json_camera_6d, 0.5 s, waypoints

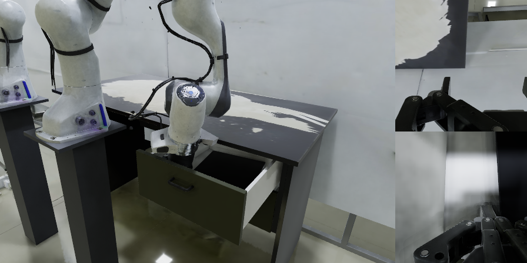R -67 160 852, -15 73 67, 81 49 -34, 0. L -611 -618 1299, 25 66 71, -82 -25 52, 88. Camera 665, 3 -92 -39
{"right": {"position": [-0.067, 0.160, 0.852], "rotation": [0.572, -0.488, 0.660, 0.806, 0.486, -0.340], "gripper": 0.000}, "left": {"position": [-0.611, -0.618, 1.299], "rotation": [-0.519, 0.712, -0.473, -0.816, -0.248, 0.521], "gripper": 0.088}}

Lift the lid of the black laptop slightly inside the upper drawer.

{"right": {"position": [-0.045, 0.125, 0.890], "rotation": [0.550, -0.601, 0.581, 0.835, 0.419, -0.357], "gripper": 0.000}, "left": {"position": [-0.611, -0.618, 1.299], "rotation": [-0.519, 0.712, -0.473, -0.816, -0.248, 0.521], "gripper": 0.088}}
